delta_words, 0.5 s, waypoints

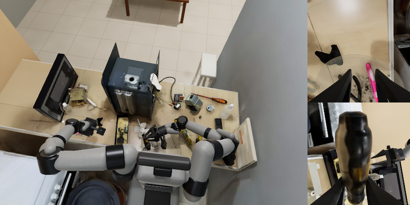R -28 1102 335, -91 25 -34, -32 -93 19, 26. L -358 1132 394, 7 99 9, -31 10 -94, 30. Camera 1242, 2 89 46, 100 -2 0

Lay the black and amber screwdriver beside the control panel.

R right 0 tipaway 0 close 26 L right 122 up 22 near 48 tipaway 6 cw 12 tipright 11
